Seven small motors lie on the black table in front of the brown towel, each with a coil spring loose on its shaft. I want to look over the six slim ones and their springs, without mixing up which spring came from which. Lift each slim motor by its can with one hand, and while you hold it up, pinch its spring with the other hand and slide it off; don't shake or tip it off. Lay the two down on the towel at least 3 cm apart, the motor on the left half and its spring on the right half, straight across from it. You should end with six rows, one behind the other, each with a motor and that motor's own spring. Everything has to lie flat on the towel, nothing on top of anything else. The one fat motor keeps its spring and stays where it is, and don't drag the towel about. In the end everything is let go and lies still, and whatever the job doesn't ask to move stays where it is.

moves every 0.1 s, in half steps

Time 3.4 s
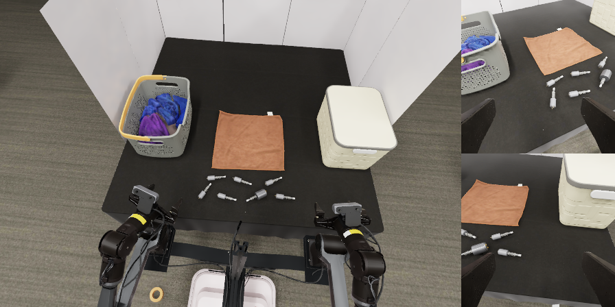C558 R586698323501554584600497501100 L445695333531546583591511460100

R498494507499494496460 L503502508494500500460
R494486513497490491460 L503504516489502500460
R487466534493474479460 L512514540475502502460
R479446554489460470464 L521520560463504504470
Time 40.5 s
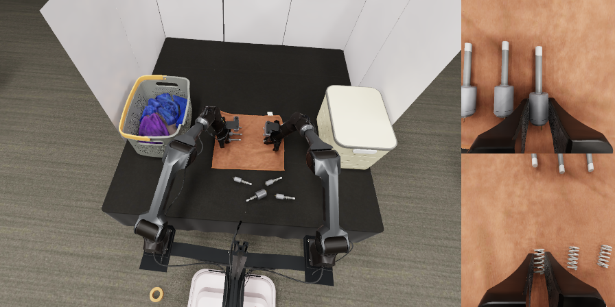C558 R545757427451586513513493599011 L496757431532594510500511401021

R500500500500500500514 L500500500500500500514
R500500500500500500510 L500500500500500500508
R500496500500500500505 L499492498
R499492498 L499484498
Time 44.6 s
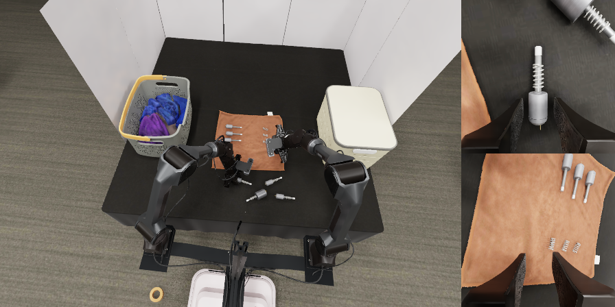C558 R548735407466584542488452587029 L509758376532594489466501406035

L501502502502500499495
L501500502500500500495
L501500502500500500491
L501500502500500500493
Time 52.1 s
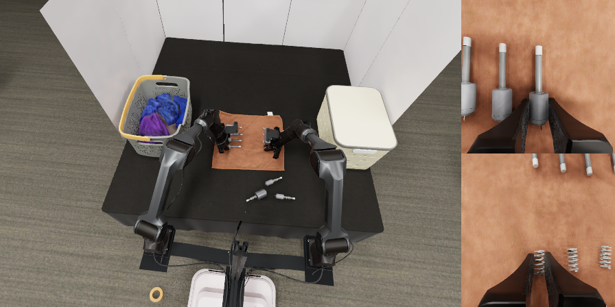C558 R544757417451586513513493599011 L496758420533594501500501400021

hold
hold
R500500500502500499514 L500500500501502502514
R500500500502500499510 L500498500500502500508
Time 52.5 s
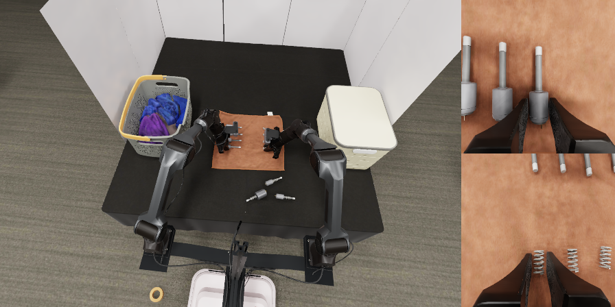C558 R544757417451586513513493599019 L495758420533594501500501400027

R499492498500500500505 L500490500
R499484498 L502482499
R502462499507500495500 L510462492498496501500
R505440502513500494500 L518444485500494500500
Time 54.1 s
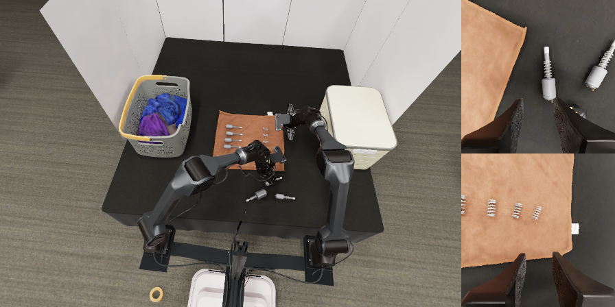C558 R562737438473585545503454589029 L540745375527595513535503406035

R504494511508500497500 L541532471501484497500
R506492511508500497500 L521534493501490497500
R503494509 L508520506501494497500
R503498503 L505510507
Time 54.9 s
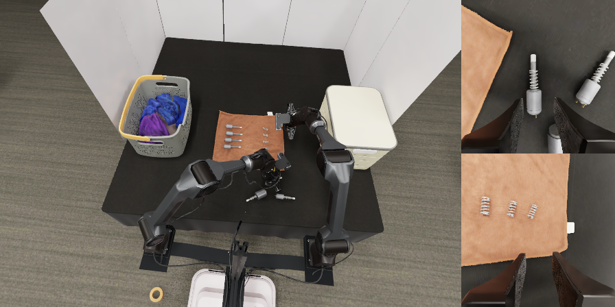C558 R563736439473584548503451587029 L544750372527595515539503408035

L499502504
hold
hold
hold
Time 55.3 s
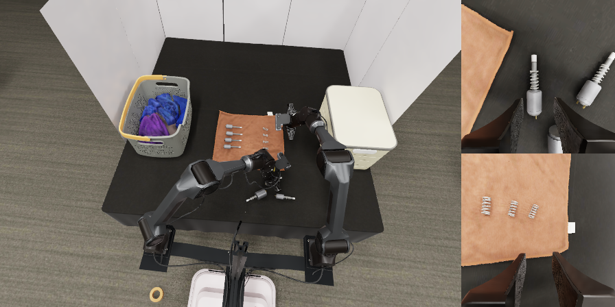C558 R563736439473584548503451587029 L544750372527595515540503408035

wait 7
L493514505
L487528506500498500500
L487540506
L492544503
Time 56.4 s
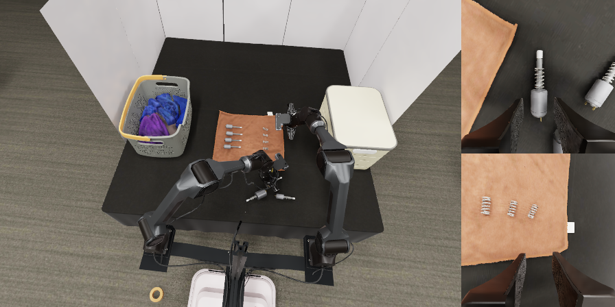C558 R563736439473584548503451587029 L542754373527595515541503409035

L497536499
L499524498
L502512499
L502506499
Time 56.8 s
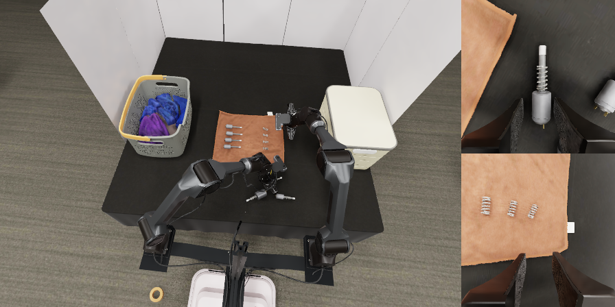C558 R563736439473584548503451587029 L542758373527595516542503409035

L501502497500502500495
L501500497500502500495
L501500497500502500491
L501500497500502500493
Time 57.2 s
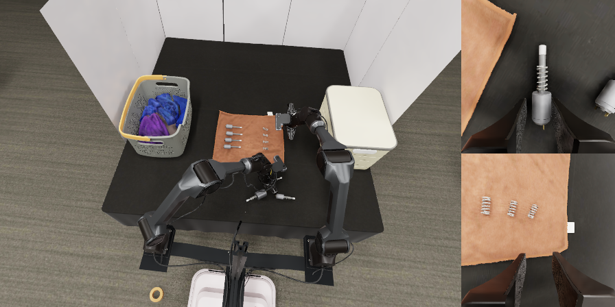C558 R563736439473584548503451587029 L542758373527595516542503409026

L499500498500502500485
L500500500500502500488
L500488500500500500492
L500478500500500500492
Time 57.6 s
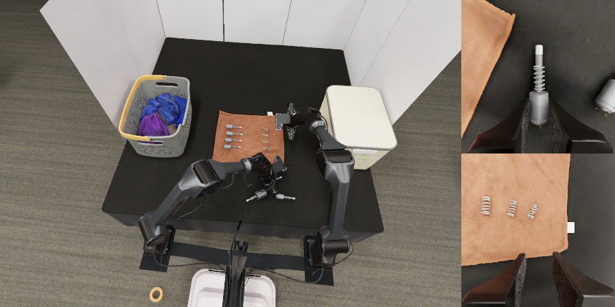C558 R563736439473584548503451587029 L542758373527595516541503409021

L494450500501502497492
L485422501501506496490
R492500488 L443412511500516489490
R484500474500496500500 L404416523501522485490
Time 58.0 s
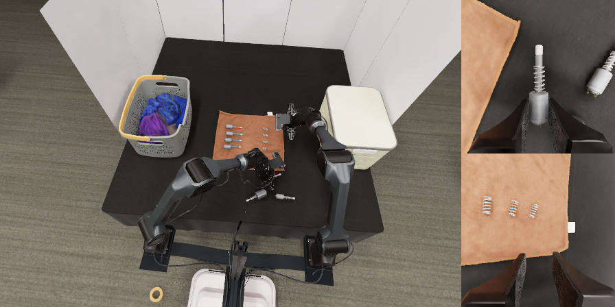C558 R563736438474584548503451587029 L537749374530594514536503407020

R463498441500490500500 L377440547502528480490
R443498416500484500500 L375456567503528478490
R422496398501478502500 L399468594504530475490
R415496390501478502500 L422474610504530475490
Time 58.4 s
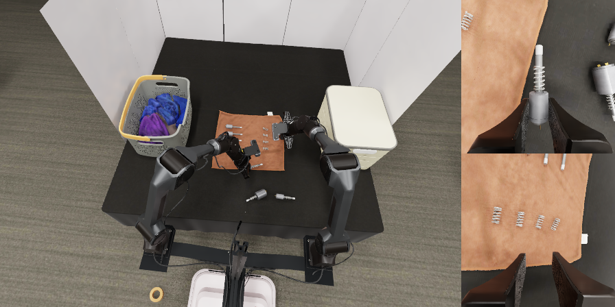C558 R556736424471584545494452587029 L517744387542590509522500402020

R415496390501478502500 L458478606503528478490
R416498392501478502500 L488484593500526481490
R420500416501484504500 L506490561497520486490
R423504438501488504500 L516492533497516491490
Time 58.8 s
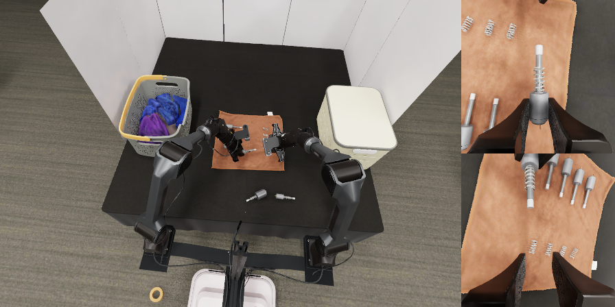C558 R545735409466584542485451586029 L513743403550586507511501401020

R440506468499494503500 L514492510496510495490
R452506485 L510492499494504496490
R473504495 L506490494495502498490
R485504499 L506490494
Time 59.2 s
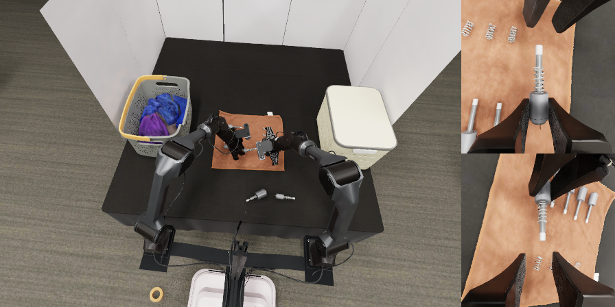C558 R537736404464584541483451586029 L514743405551586504508500400020

R490504501 L506490494
R492504503 L506490494
R492504501 L504494494
R492504501 L505496496
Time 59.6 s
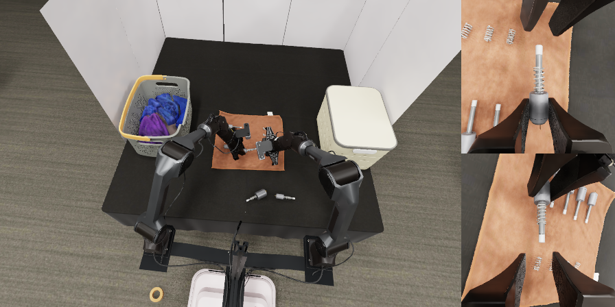C558 R537736404464584541483451586029 L515743405552585503507499400020

R492504503 L504496499
R494504502
hold
hold
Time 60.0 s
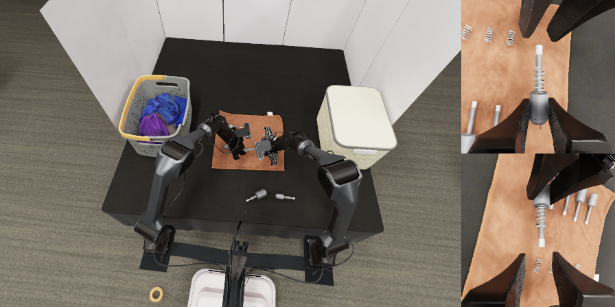C558 R536736405464584541484451586030 L515742405552585503507499400020

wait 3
R485502501
R470504500
R456508501
R448510501501502502500
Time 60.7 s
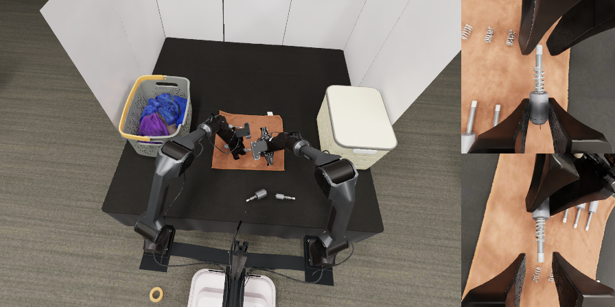C558 R532737405464584540483452586030 L515742405552585503508499400020

R452510502
R460508499
R472506499
R483502500
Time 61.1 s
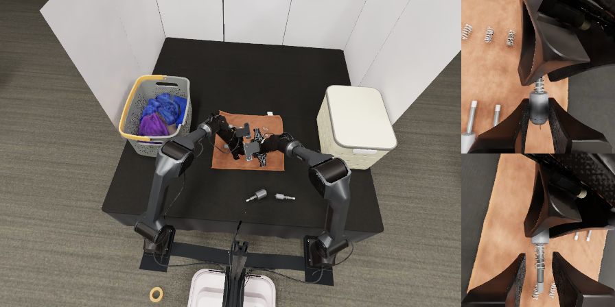C558 R525739404464584540484452586030 L515742405552585503508499400020

R492500503502500499494
R499500503502500499494
R501498504502500499490
R501498502501500502493
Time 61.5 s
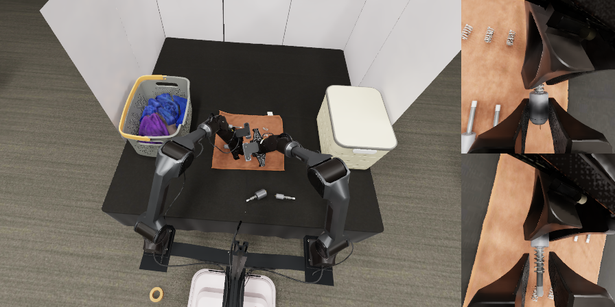C558 R524739404464584541484451586019 L515742405552585503508499400020

R503498501501500502487
R503498501500500500490
R507498502
R511498502
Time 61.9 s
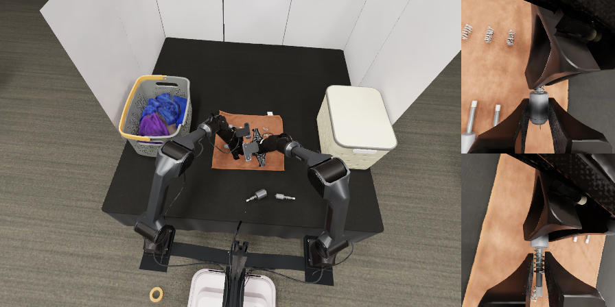C558 R524739404464584541483451586011 L515742405552585503508499400020

R524494502
R539492503500500500505
R556488504
R566486502
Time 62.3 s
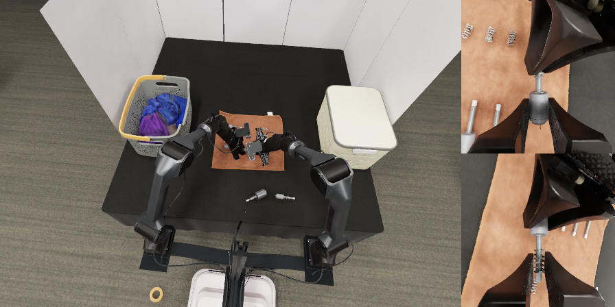C558 R527738405464584541483451585011 L515742405552585503508498400020

R571484503
R570484501
R566504500482510508500 L483504500501504504490
R561524500468518517500 L466510501501504508490
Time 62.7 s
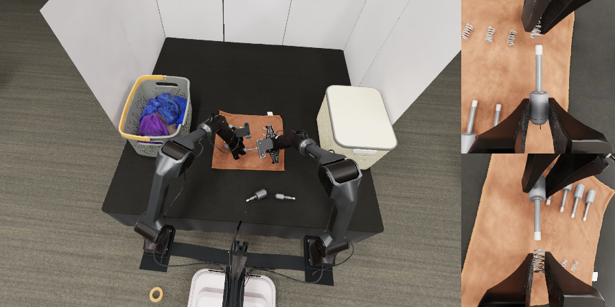C558 R539736407464584540487452587011 L515743405552585503508498400021

R544550498452524525500 L433524515502506518490
R525572493445526530500 L404538527503508527490
R509576489444524528500 L395550534504508530490
R502568487450522526500 L404558533504508530490
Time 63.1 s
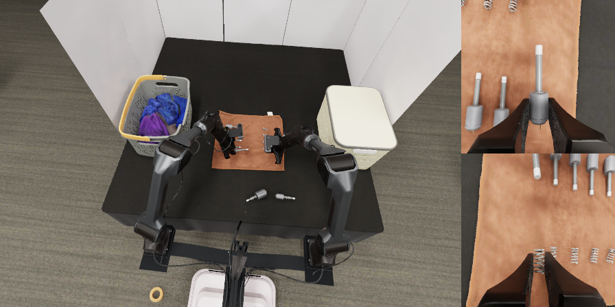C558 R544748408457587524505476597011 L502748408542591502504500400021

R498554488461516522500 L435560525504508524490
R498544488472512516500 L459560516502506518490
R497532491482506510500 L480546509502504512490
R497522491490504508500 L489534510504502505490
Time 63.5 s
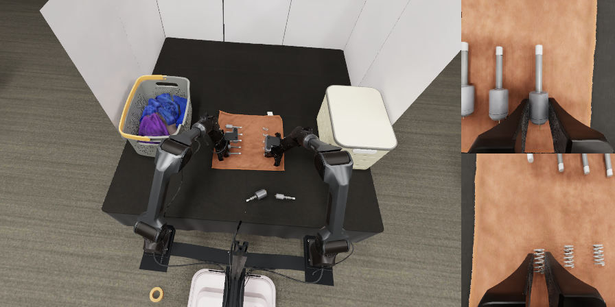C558 R545756407453587515513490599011 L495756409534594499500499400021

R497510492494502506500 L493518511
R497502492495500504500 L495510510
R499500492 L494508508
R499500492 L494508506
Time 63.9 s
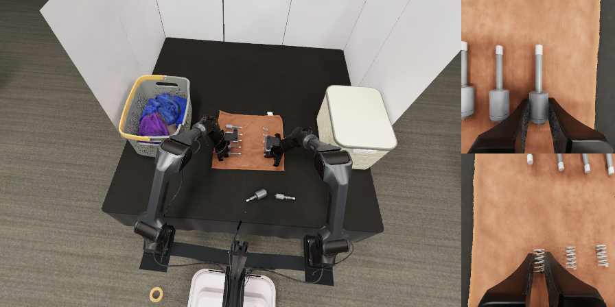C558 R544757407452586515514491599011 L495757409534594500499500400021

R499500492 L494508506
R499500492 L494508506
R500500494 L496506506
R500500494 L497506503
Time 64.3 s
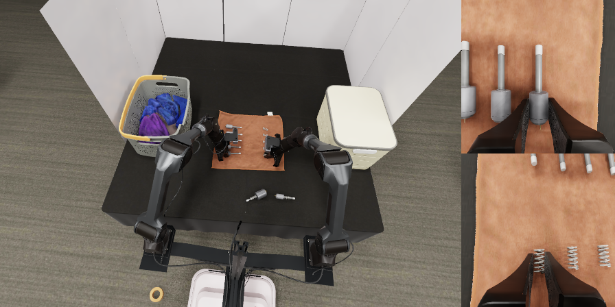C558 R544757407451586514514492599011 L495757410534594501500501400021

L496504501
hold
hold
hold
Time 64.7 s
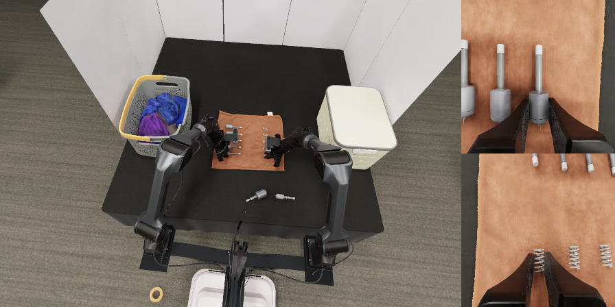C558 R544757406451586513513492599011 L495757410533594501500501400021

R500500500501500502514 L500500500501500502514
R500498500501500502510 L500500500500500500508
R500490500500500500505 L500492500
R499484498 L500484500
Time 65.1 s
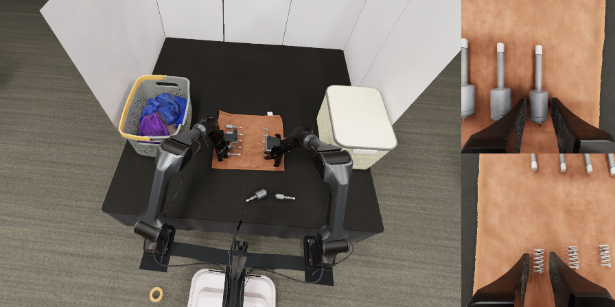C558 R544757406450586513514493599022 L495758410533594501499501400028

R503458503507500495500 L510464492
R508434512514500491500 L518446485500502500500
R528418545528498482500 L546436461
R545418573536498475500 L573436435498506501500
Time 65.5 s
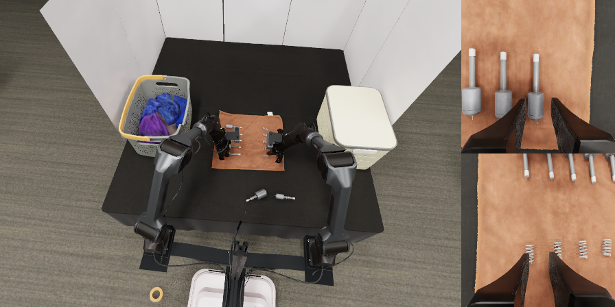C558 R547748410455587519513485598022 L498752408533594503499503400028

R560428606543496470508 L598448411498508501508
R572434627548498468508 L607460395496508501508
R569448620545500472505 L610468390496506501500
R567466608540502474500 L609472392498506501500
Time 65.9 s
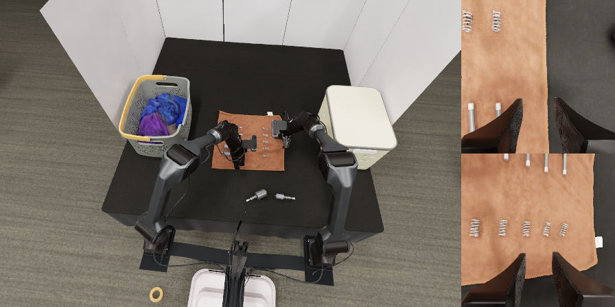C558 R556738427467586538506462592029 L516746392532595499494502400036

R548482578529502479500 L609476394498506501500
R533486558520500485500 L610478396500506500500
R519490536514500491500 L613480399
R510492524509502495500 L614482401501504497500
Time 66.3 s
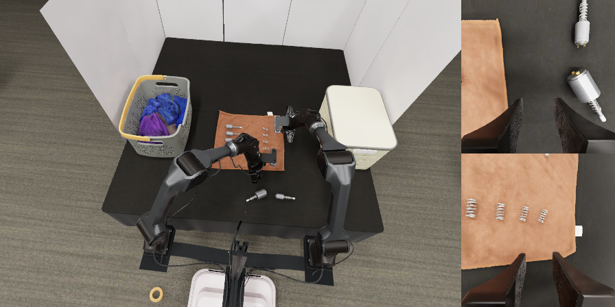C558 R561737434472585545503454589030 L534743375531595498489502401036

R507492514508502497500 L612494402499504498500
R506492513508502497500 L608504403500504500500
R505492513506502498500 L586520419498504501500
R506494513506502498500 L568530434
